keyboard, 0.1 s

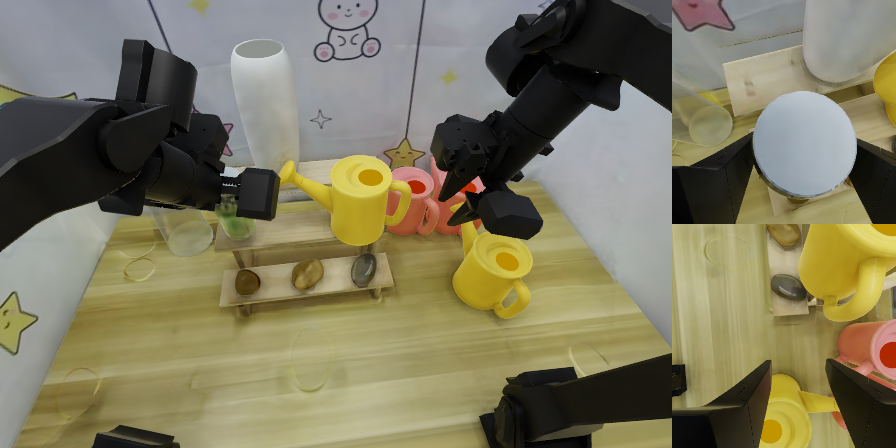R 159 317 292, -33 94 1, -7 -4 100, 41. L -162 326 321, 9 81 57, 99 0 -16, 57. Camera 532, -1 77 64, 100 1 0

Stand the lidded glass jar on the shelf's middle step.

L> a1 f6 x41
